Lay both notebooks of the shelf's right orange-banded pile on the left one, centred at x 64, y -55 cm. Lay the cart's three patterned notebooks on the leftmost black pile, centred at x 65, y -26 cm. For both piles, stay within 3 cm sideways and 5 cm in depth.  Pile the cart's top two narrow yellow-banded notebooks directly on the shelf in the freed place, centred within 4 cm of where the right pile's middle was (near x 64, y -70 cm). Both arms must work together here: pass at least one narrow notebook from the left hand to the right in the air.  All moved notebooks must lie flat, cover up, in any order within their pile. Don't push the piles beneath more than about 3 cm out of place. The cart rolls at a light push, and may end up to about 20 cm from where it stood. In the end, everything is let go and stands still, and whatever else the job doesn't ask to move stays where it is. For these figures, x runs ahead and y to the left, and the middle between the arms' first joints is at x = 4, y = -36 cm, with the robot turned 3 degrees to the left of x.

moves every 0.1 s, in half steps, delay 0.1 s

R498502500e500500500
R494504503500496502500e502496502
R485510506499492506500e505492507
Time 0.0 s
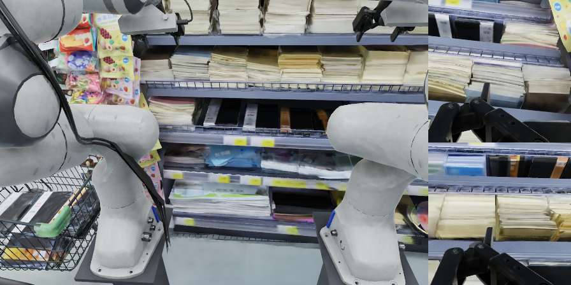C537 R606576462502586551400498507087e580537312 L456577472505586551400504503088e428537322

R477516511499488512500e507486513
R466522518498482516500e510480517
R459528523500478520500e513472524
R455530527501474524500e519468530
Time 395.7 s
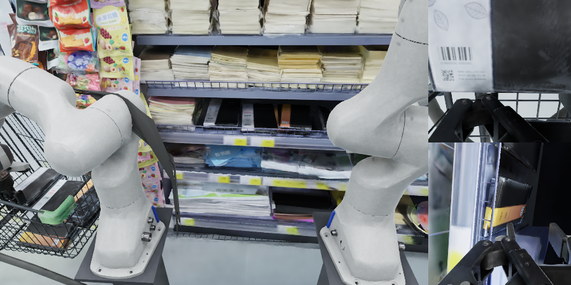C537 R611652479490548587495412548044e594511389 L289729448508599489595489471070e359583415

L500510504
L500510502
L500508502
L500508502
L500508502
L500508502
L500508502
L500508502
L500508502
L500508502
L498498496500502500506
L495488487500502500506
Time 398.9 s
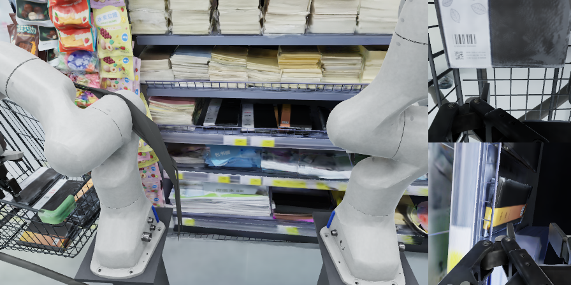C537 R611652479490548587495412548044e594511389 L288715448508599489595489470088e361571414

L496504500
L496504502
L496504502e498506502
L496504502500502498500e500506502
L498504502500508498500e500506502
L498504500500514496500e500508502
L500504498503520494500e500508504
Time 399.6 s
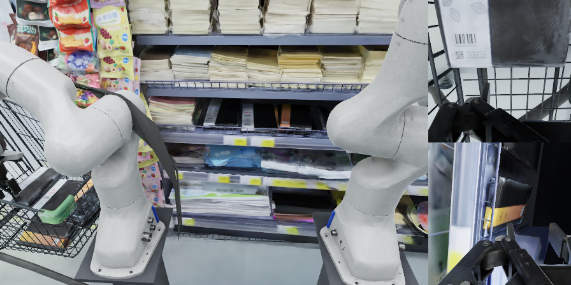C537 R611652479490548587495412548044e594511389 L288715448508599489594489469088e361572414

L500504498503524492500e500508504
L500502496503528492500e501508506
L502502496503532490500e501508506
L504502496503538488500e501508508
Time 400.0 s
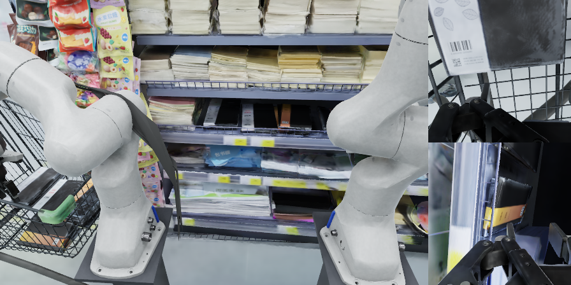C537 R611652479490548587495412548044e594511389 L288716448509599490590487457088e361572415

L506500497504542486500e501508508
L506500497506546485500e503510510
L506500497506548485500e503510510
L506500497508550485500e503510510
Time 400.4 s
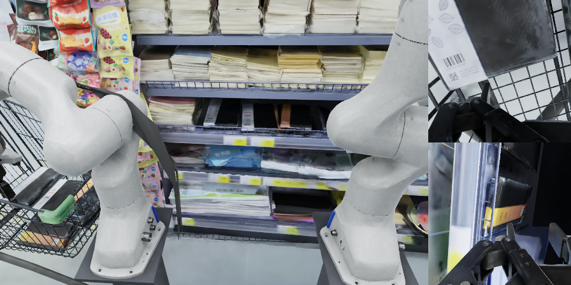C537 R611652479490548587495412548044e594511389 L289716448512599491578485439088e361572416

L508500499508554485500e503510510
L510498501510556485500e503510510
L510498503512558485500e503510510
L509498505514558484500e503510510
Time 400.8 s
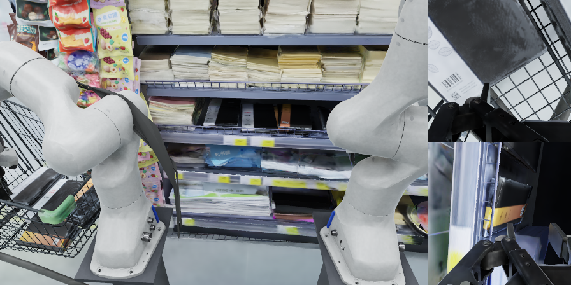C537 R611652479490548587495412548044e594511389 L289716448515599492558485420088e362573418

L509498505514560484500e503510510
L507498505516562486500e503512510
L507498509518562486500e503510510
L507496509518562488500e503510510
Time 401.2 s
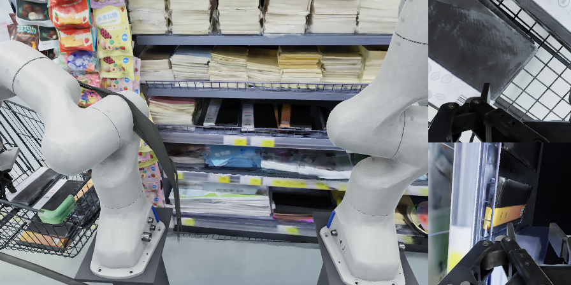C537 R611652479490548587495412548044e594511389 L290715449518598495531490406088e363573420

L509496511520562488500e503510510
L509496513520560488500e503510510
L508496515520560488500e503510510
L508496515519558490500e503512508
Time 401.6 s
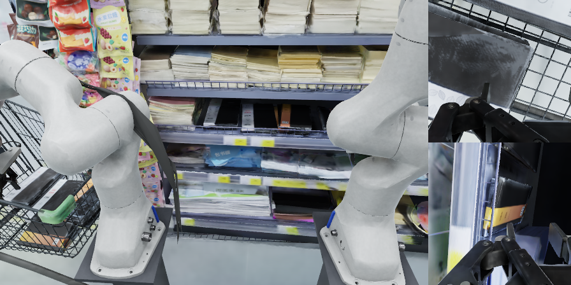C537 R611652479490548587495412548044e594511389 L290714451520598499501499400088e364574422

L506496517521556492500e503510508
L508496517521554492500e501510508
L508494515521552492500e501510506
L508494515519550494500e501510506
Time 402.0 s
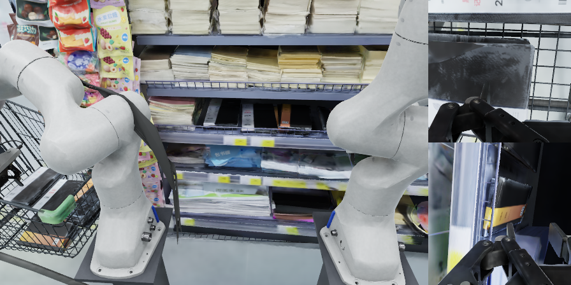C537 R611652479490548587495412548044e594511389 L290713454522598504473510404088e364574423

L506494515519546494500e501510506
L508496515517542494500e502510504
L509496513517538494500e500510504
L509498511515534496500e500510502
